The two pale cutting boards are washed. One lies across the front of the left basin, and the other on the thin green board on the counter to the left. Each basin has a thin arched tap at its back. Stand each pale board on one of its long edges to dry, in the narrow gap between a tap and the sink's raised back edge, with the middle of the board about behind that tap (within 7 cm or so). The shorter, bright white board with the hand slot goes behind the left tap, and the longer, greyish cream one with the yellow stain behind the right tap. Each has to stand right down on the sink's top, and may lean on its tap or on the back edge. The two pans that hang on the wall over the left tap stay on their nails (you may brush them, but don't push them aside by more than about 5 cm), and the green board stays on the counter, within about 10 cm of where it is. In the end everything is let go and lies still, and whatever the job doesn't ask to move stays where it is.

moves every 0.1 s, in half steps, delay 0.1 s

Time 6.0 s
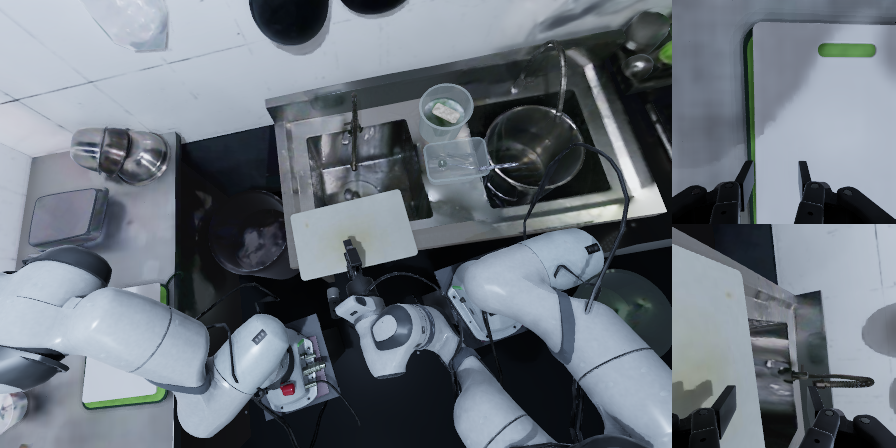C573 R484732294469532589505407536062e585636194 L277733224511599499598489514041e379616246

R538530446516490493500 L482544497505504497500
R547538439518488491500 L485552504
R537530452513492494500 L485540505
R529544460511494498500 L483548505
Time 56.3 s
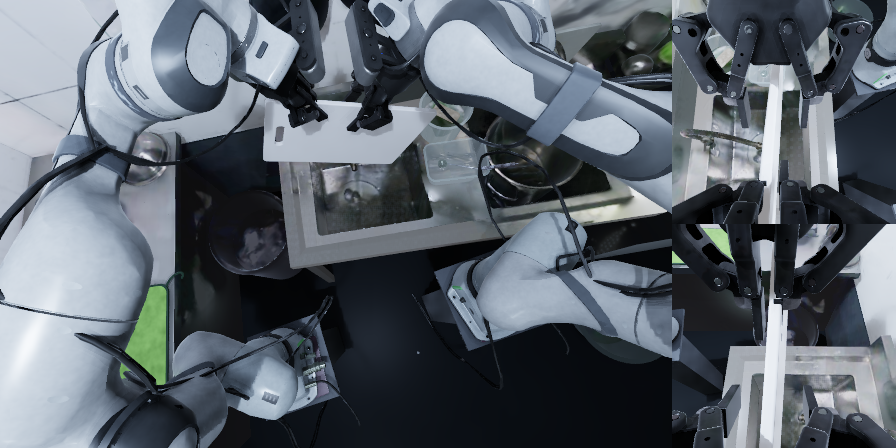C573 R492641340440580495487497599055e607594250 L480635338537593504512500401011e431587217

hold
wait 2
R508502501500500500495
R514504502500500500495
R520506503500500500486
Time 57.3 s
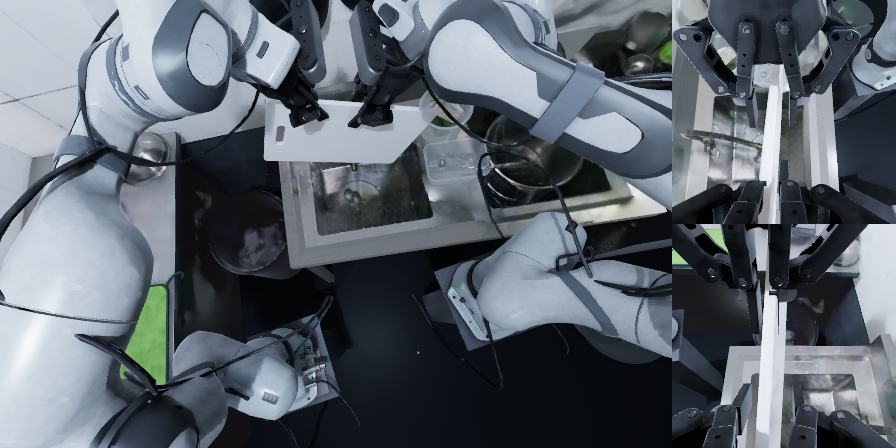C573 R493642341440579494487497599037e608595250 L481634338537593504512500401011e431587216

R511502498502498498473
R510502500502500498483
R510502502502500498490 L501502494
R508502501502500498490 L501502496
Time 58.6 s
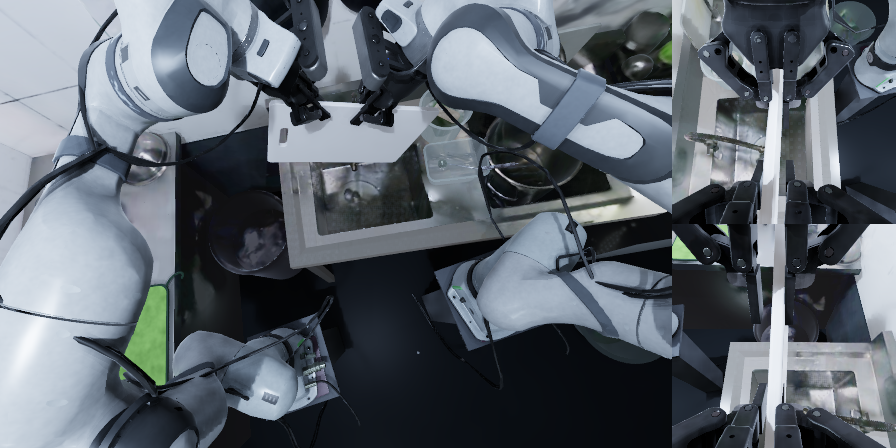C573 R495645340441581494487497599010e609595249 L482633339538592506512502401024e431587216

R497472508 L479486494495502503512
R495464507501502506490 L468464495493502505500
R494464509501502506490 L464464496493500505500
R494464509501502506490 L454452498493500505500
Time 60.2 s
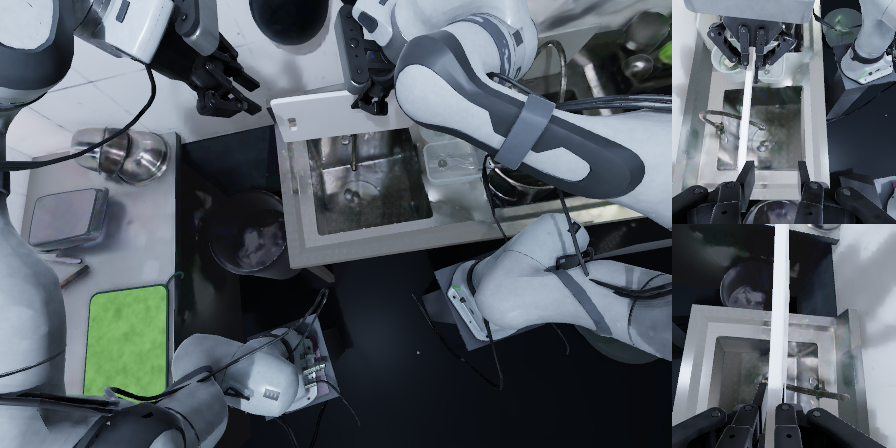C573 R495644351456589515485477596010e602593250 L456609329541591507513502401040e427588211

R476458589531512485490 L446534483494504509500
R480470604532510489490 L469538493494504509500
R484482613532510493490 L476540496492504511500
R485484597525508498490 L478540498492502511500
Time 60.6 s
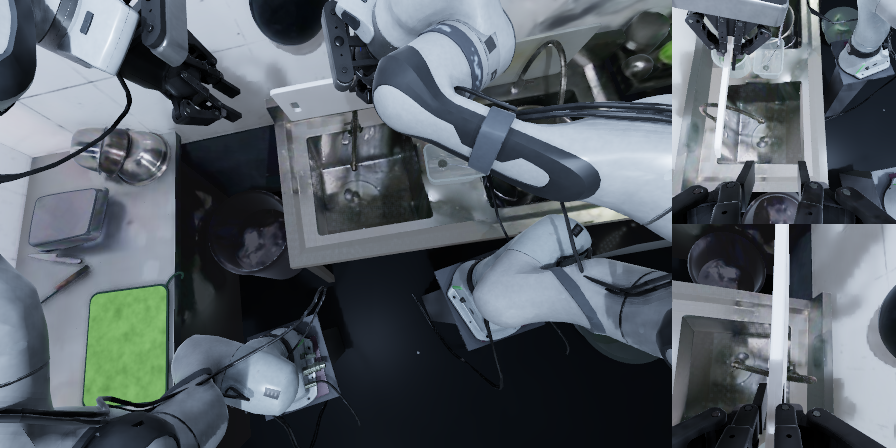C573 R495644362464589529485464592010e596591251 L451608326541591507513502401040e426588209

R489492596522506500490 L478538498494502511500
R492498594522506502490 L478536500494502511500
R495502599524504504490 L478536500494502509500
R499512599522502504490 L478534500494502509500
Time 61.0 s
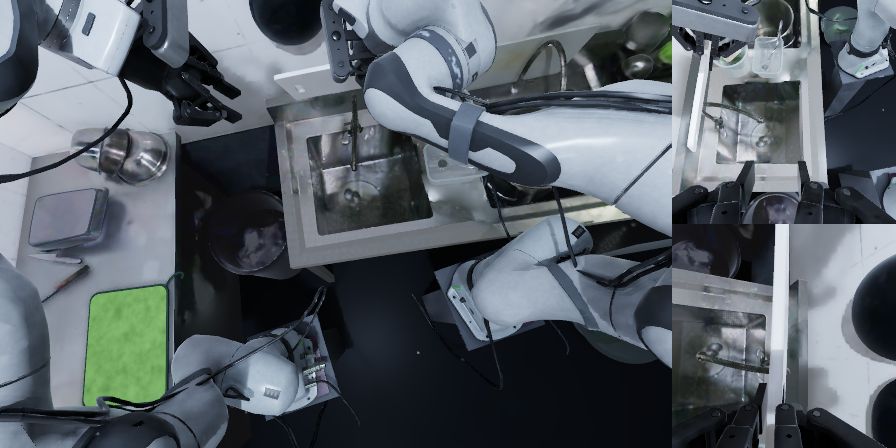C573 R495648374467586539487455589010e591589255 L451608326541591507513502401040e426588209

R503520600519500505490 L478534500494502509500
R503522600517500505490 L478534500494502509500
R501526598511500504490 L478534500494502509500
R498530593508500503490 L478534500494502509500
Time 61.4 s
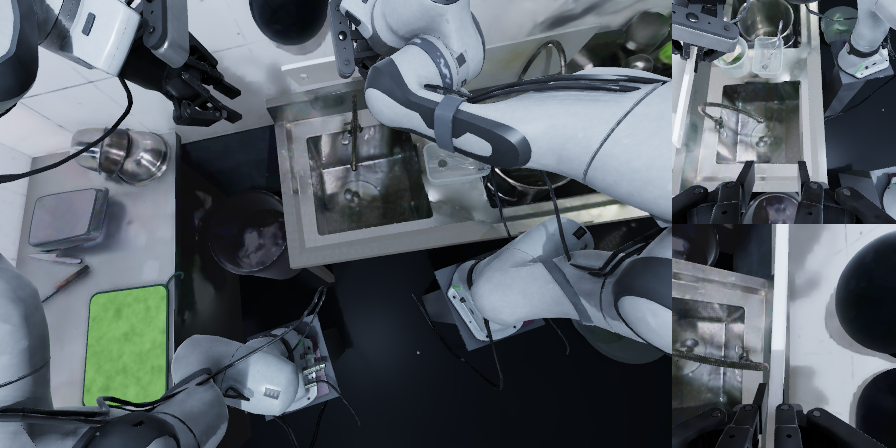C573 R496655386466583545488449585010e587588261 L451608326541591507513502401040e426588209

R495526584 L482530501494502509500
R490530581497500504490 L486522502495502505500
R485528577493500505490 L491512503
R479522574491500505490 L494506501
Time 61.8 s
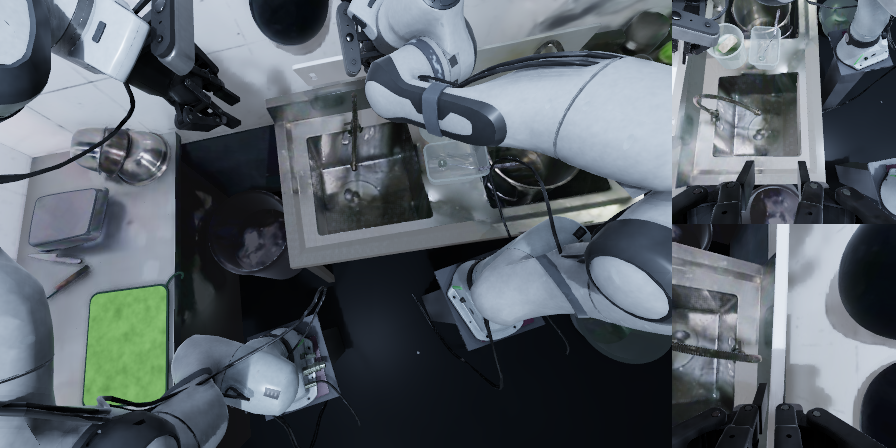C573 R499666395468584544487450586010e582587268 L449612326538592505512500401040e426588209

R475502563495500505490 L494504501
R472496556495500505490 L494502501
R471490550495500505490 L494502501
R474490544495498505490 L494502501
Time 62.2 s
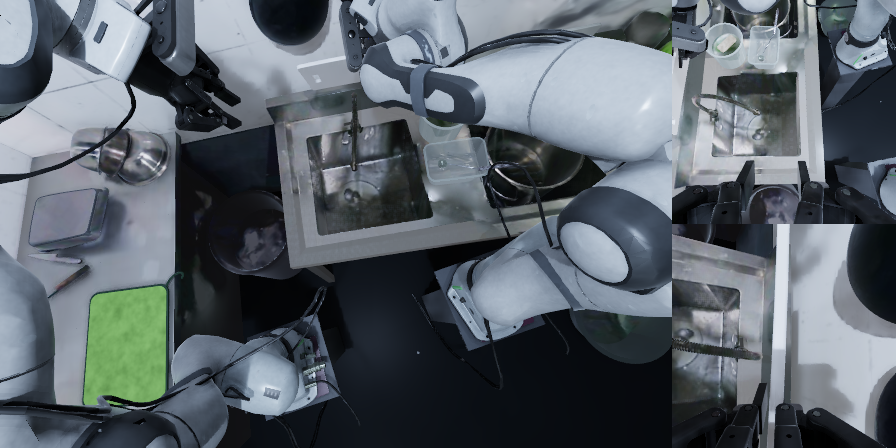C573 R500673401468586540488454588010e577587276 L449612326538592505512500401040e426588209

R477488541495498503490 L494502501
R477488537495498503490 L493502503
R478484533495500503490 L493502503
R476482530495500505490 L495502503
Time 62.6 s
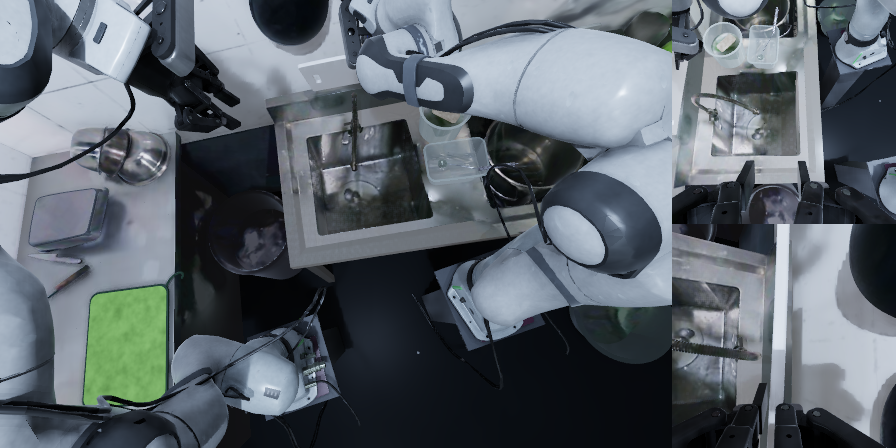C573 R499676404468587538487457589010e574588279 L448612326538592504512500401040e426588209

R476482530495500505490 L497500504
R478482531495498505490
R479478527
R479474525
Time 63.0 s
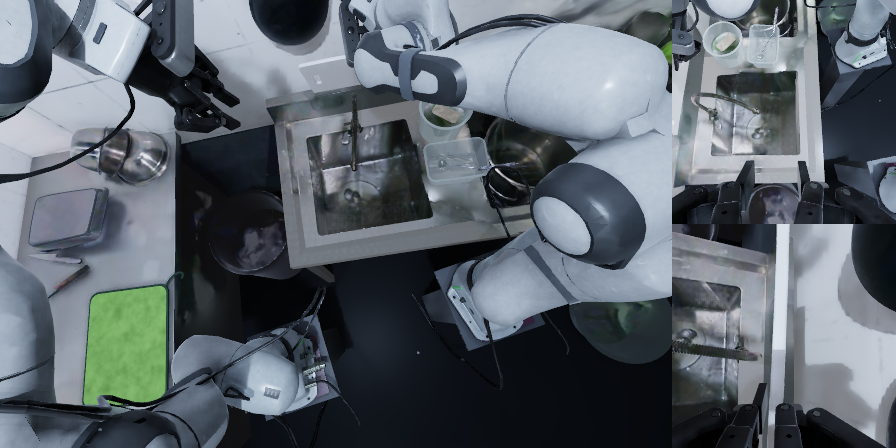C573 R499679406468588536487459590010e572588282 L448613326538593504512500401040e426588209

R478470521
R479468517
R479468517
R479468515
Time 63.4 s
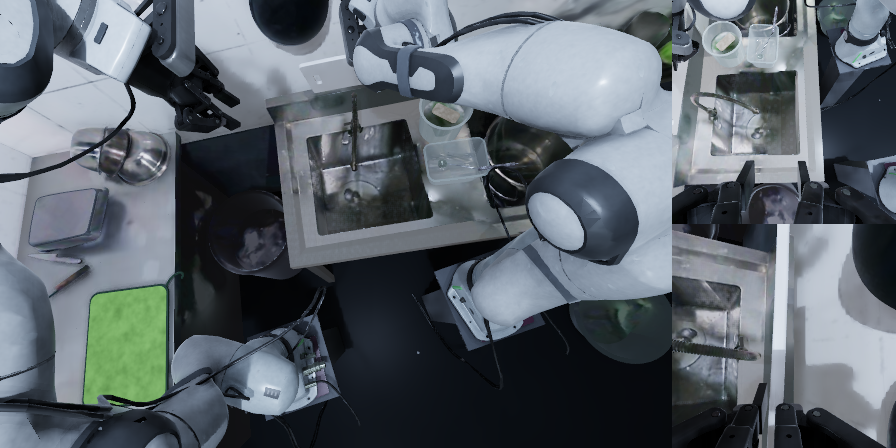C573 R499679407468588535487459590010e572588283 L448613326538593504512499401040e426588209

R479468515 L498496502
R479468515 L498496502
R479468517
R479468517
R483470515
R485476514
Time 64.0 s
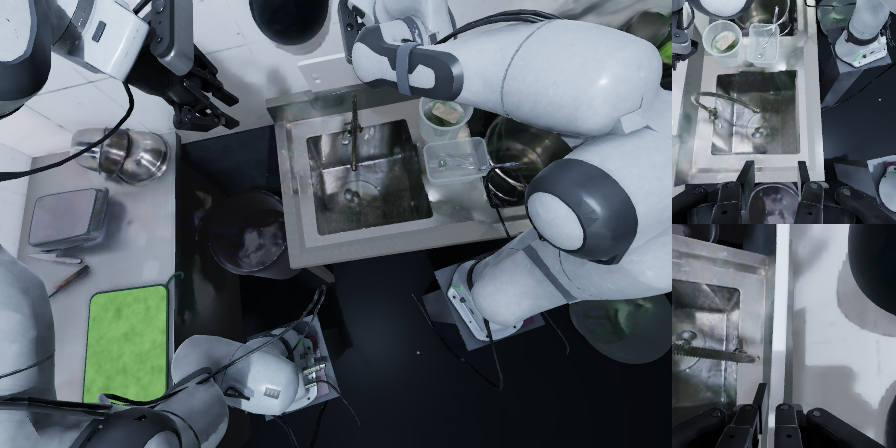C573 R498678407468588535487459590010e572588283 L448613326537593504512499401040e427588210

R488480512
R488480512
R488480512
R486480512
R486480512
R484508520494500501490
R485536530488500500490
R484534532488500500490
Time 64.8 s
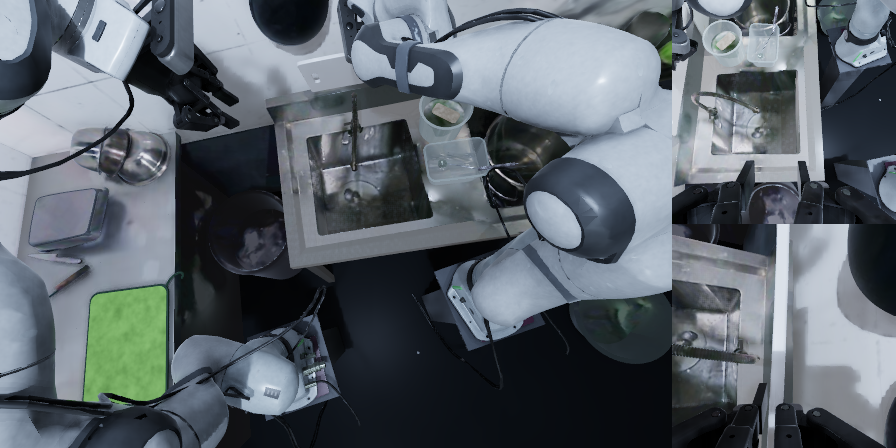C573 R498679407468588534487461591010e571589284 L448613326537593504512499401040e427588210

R483548540488500500490
R480556543486500500490
R480564543486500502490
R480570545486500502490
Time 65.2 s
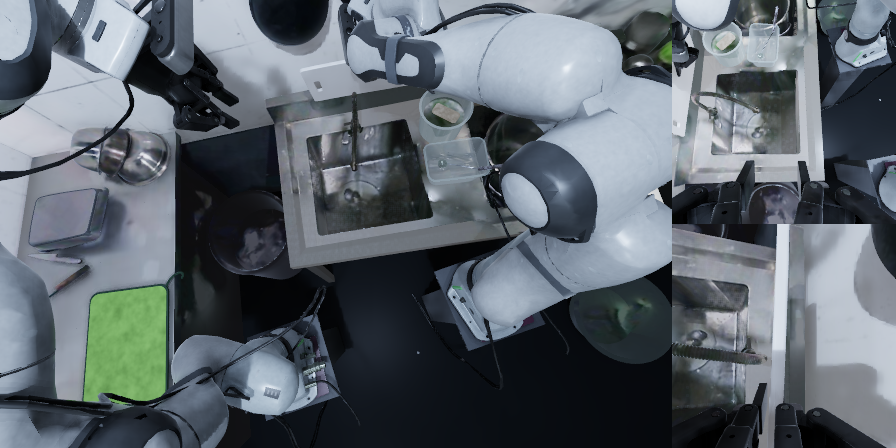C573 R498689410469591527487468594010e566591290 L448613326537593504512499401040e427588210

R482572546487500502490
R484570544490500500490
R485566540492500501490
R483562538491500503490
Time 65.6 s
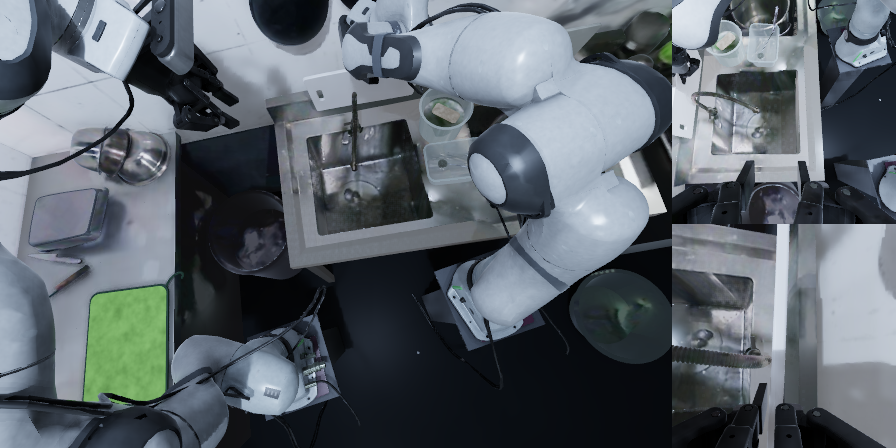C573 R497702413470593521486474595010e559595298 L448613326537593504512499401040e427588210

R482558531493500503490
R483550529495500503490
R482534523
R482526519
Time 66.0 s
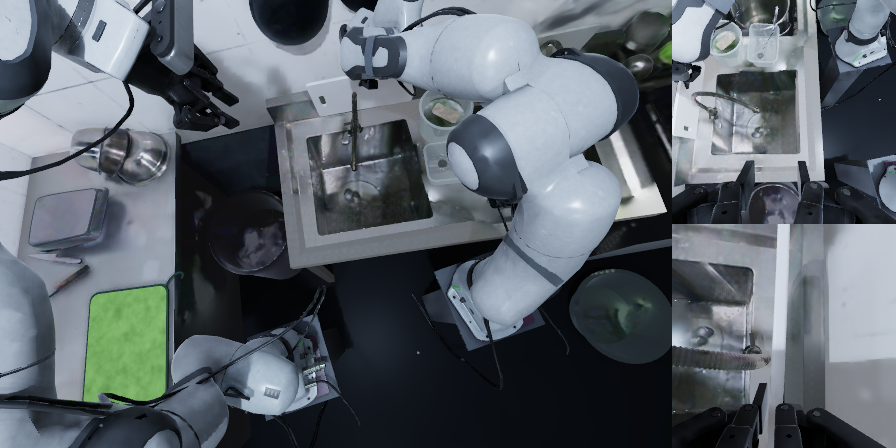C573 R497712416471594518486477596010e554599304 L448613326537593504512499401040e427588210

R483520517
R485518516
R487510514
R487510514
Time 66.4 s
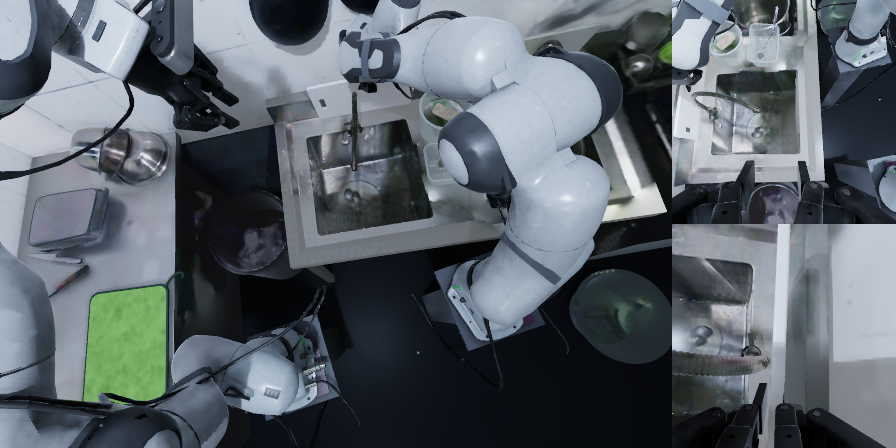C573 R496717417471594518486477596010e553601307 L448613326537593504512499401040e427588210

R487508514
R488510512
R487514514
R489518514
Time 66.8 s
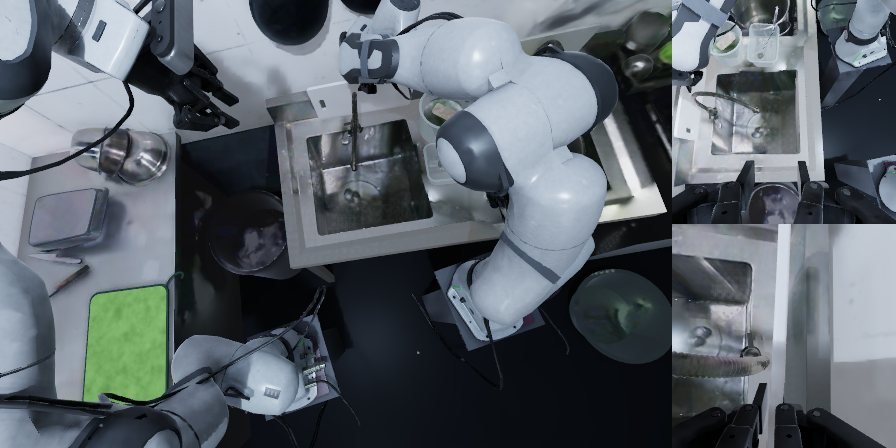C573 R496719418471594518486477596010e552602308 L448613326537593504512499401040e427588210

R490516512
R490512512
R490508510
R490508510
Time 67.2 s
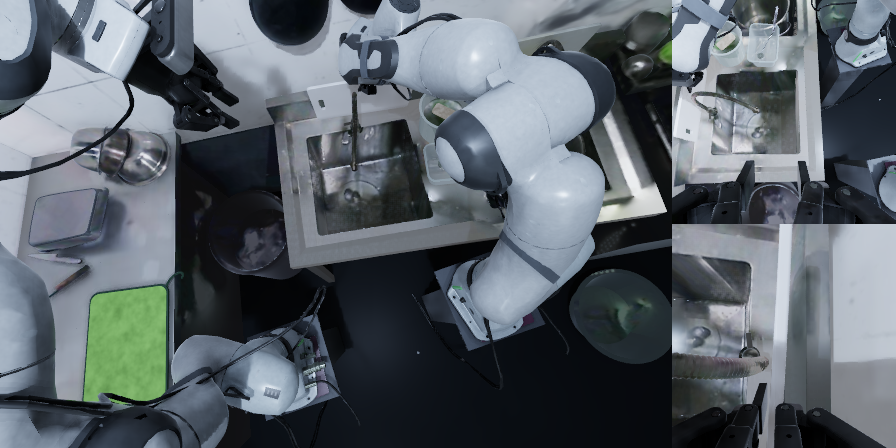C573 R496720418470594518486477596010e552602309 L448613326537593504512499401040e427588210

R490508510
R490508510
R490508510
R490508510
R492508509
R495508505
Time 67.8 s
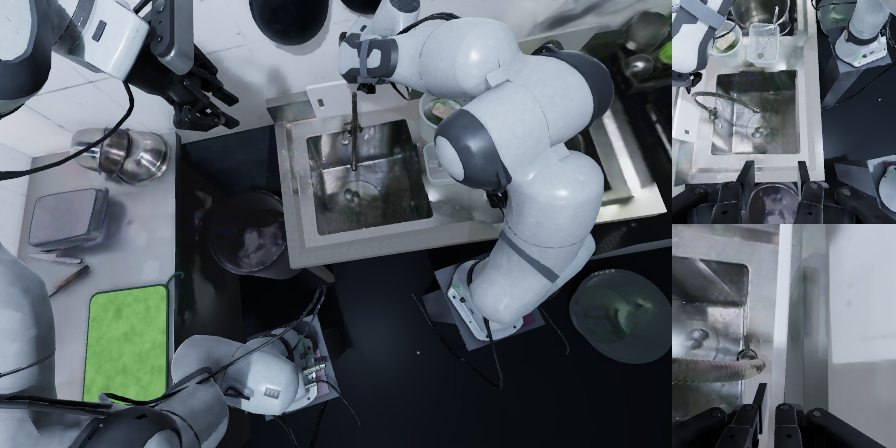C573 R495720419469593518486477596010e552603309 L448613326537593504512499401040e427588210

R498508502
R500508500
R500508500
R502508498
R502504498498502500525
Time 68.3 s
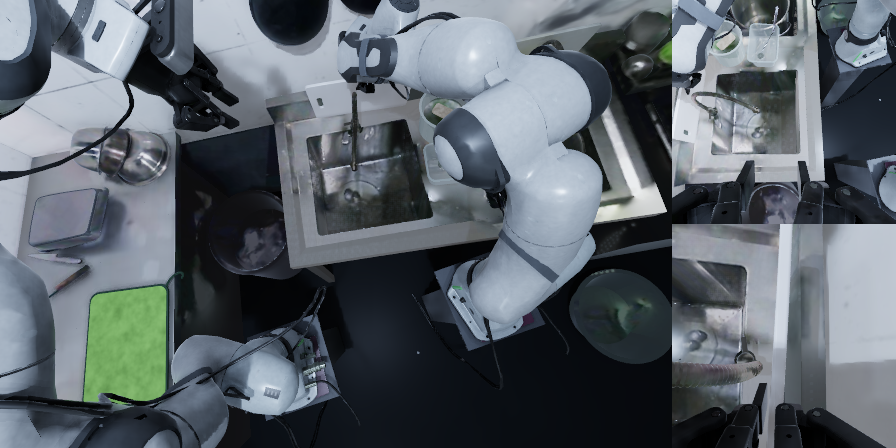C573 R495720419469593518487476596010e552603310 L448613326537593504512499401040e427588210

R502500498498502500525
R502498498498502500524
R502498498498500500515
R507476493498500500506
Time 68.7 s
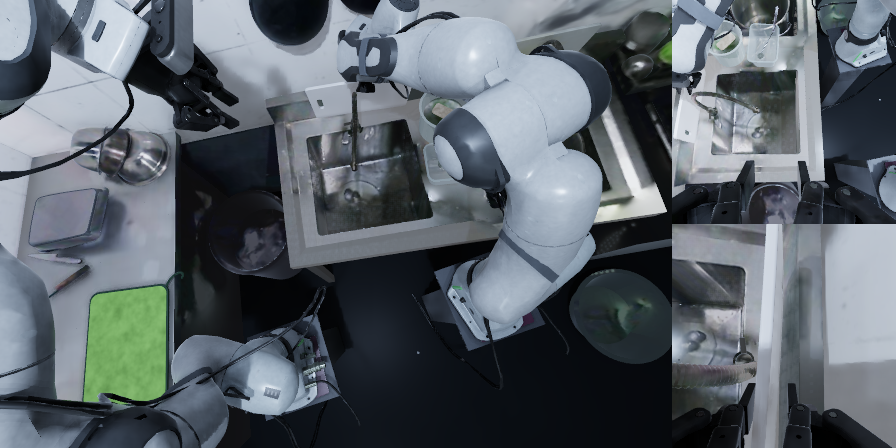C573 R494719420469593519487476596032e552603310 L448613326537593504512499401040e427588210

R512452490
R517432483
R523416474
R530412458492502497500
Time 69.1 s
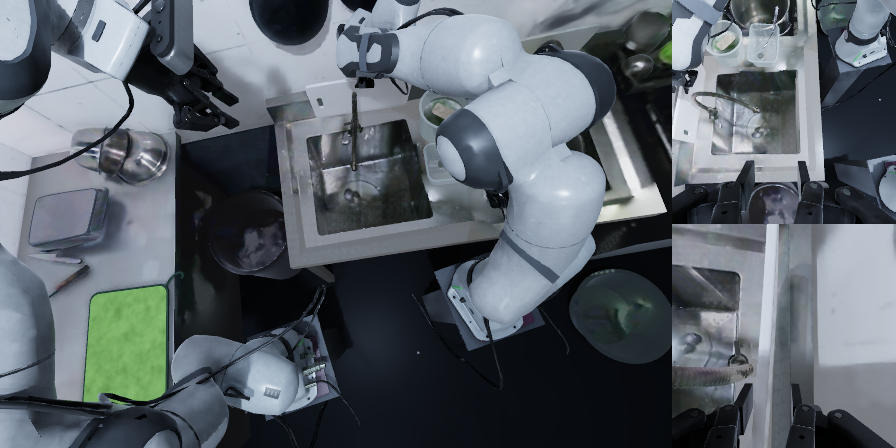C573 R493714421467592520486474596035e553602308 L448613326537593504512499401040e427588210

R534416445492504497500
R537426425493504495500
R538436407493504495500
R541444391491502494500
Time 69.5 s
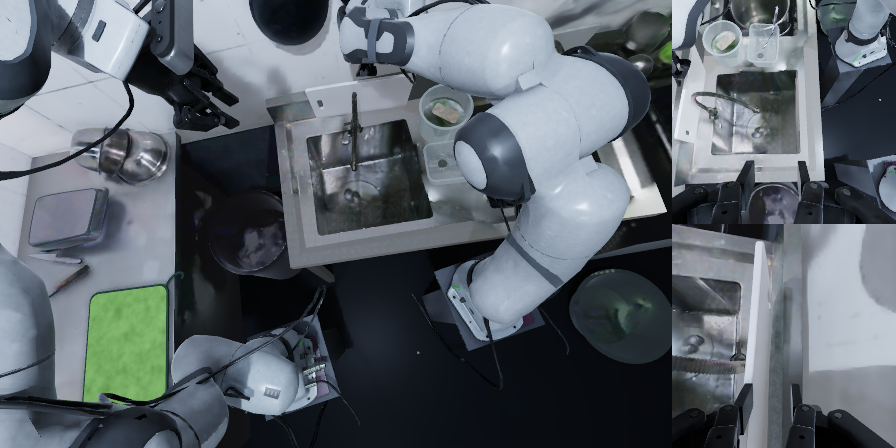C573 R495700419467592521486473595035e558597302 L448613326537593504512499401040e427588210

R541448381491502494500
R545448380491504494500
R546450378491504494500
R546450378490504496500
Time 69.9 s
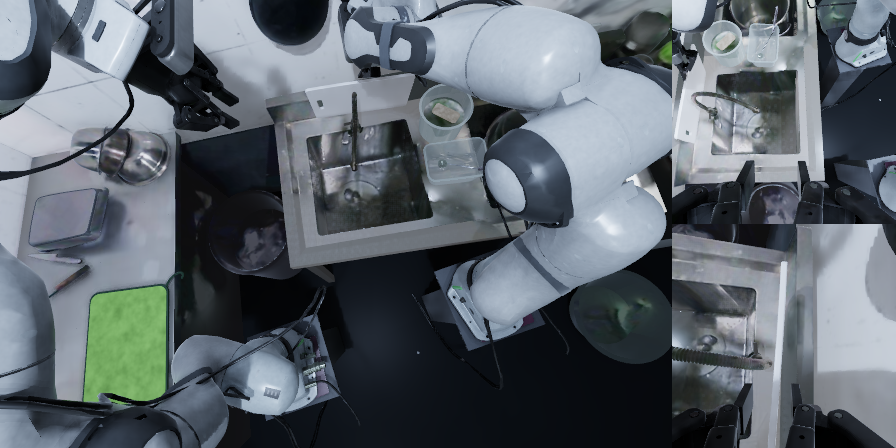C573 R497691409467592521486474595035e564592293 L448613326537593504512499401040e427588210

R546450378492504497500
R541470402492504497500
R534488423492504497500
R528506444493504495500
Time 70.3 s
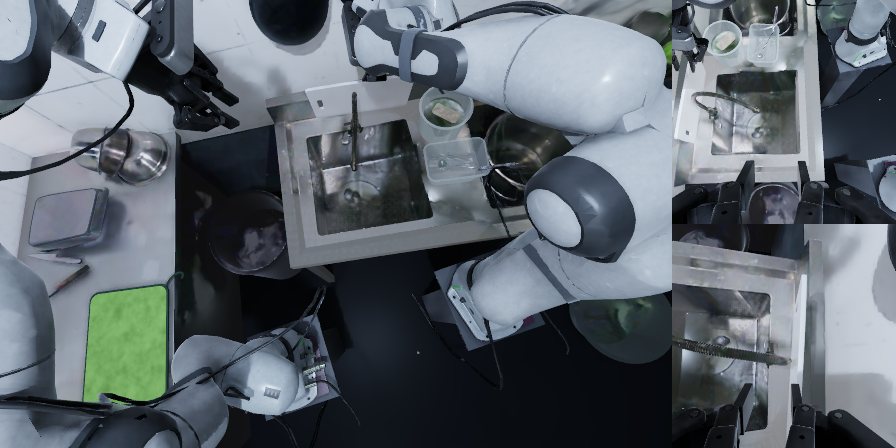C573 R500682400467592520486474595035e572589283 L448613326537593504512499401040e427588210

R524518457493504495500
R521522463493504495500
R518520467493504495500
R516516468493504495500
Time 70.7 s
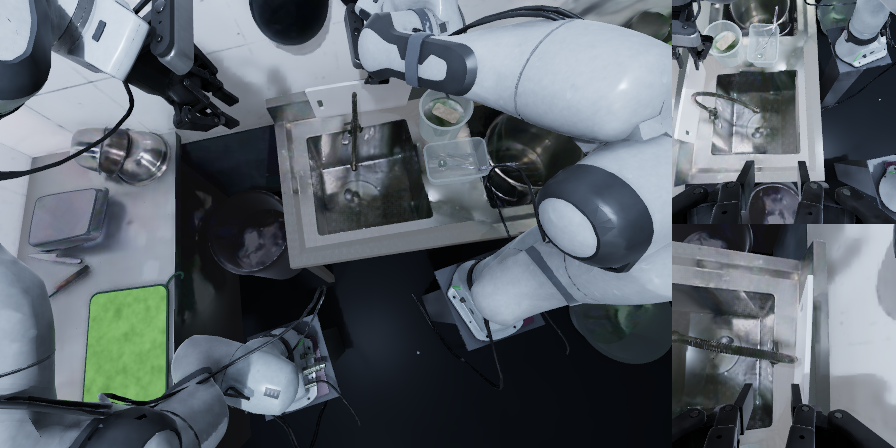C573 R501681397467592520486474596035e574588280 L448613326537593504512499401040e427588210

R516514468493504495500
R515514470493504495500
R515514470493504495500
R517514471493504495500
R517514471493502495500
R517514471493502495500
R517514471493502495500
R517514471493502495500
R517514471493502495500
R515510474495504495500
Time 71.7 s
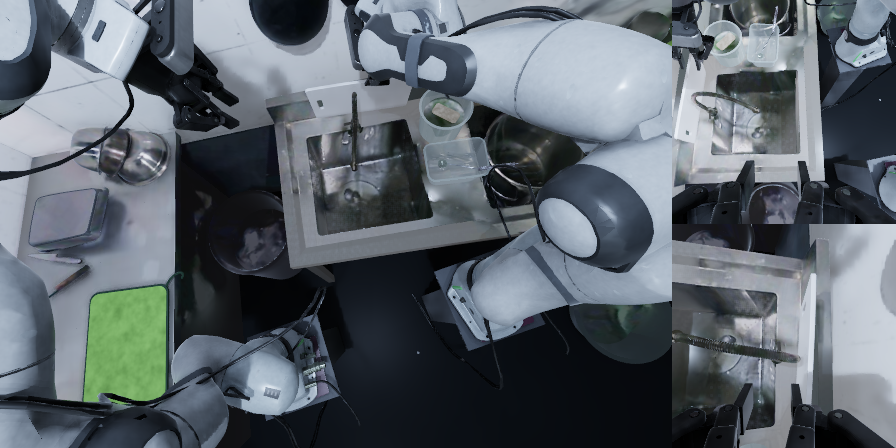C573 R502682396467593519486475596035e574588280 L448613326537593504512499401040e427588210

R512504480
R507500485
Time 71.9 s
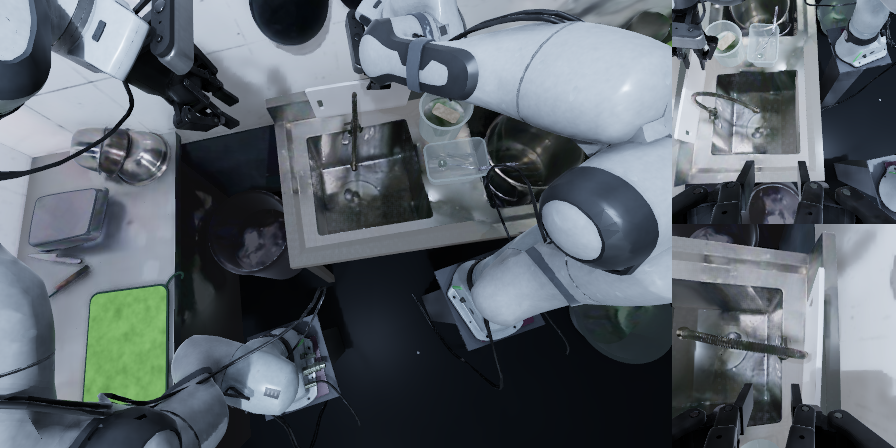C573 R503683394469593518486477596035e575588280 L448613326537593504512499401040e427588210

done
